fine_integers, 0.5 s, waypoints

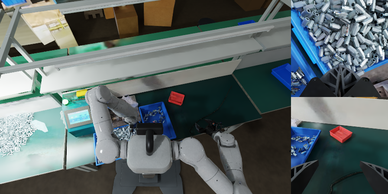R 262 -407 221, 76 33 -56, 39 -92 -1, 80. L 267 123 94, 0 0 -100, 18 98 0, 0. Camera -166 8 1314, 52 2 -85, 1 -100 -1
26239,-40699,22084,-25657,-5169,-13530,8000,26714,12294,9355,2912,31275,-34,0

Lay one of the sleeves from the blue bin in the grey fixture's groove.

26239,-40699,22084,-25657,-5169,-13530,8000,22441,14675,8911,-10649,29628,-2768,0
